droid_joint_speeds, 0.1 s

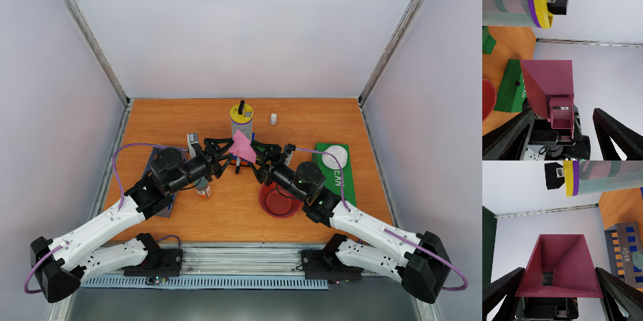R joints 47 56 34 22 -1 97, 245 -36 313, 66 75 0, -10 8 -99, 72. L joints -46 54 46 2 6 -91, 238 36 344, 61 -78 -12, 10 -7 99, 65. Camera -160 -12 966, 51 2 -86, 1 -100 -1

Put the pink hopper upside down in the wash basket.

[0.00, 0.00, 0.00, 0.00, 0.00, 0.00, 0.29, 0.00, 0.00, 0.00, -0.01, 0.00, 0.00, 0.41]
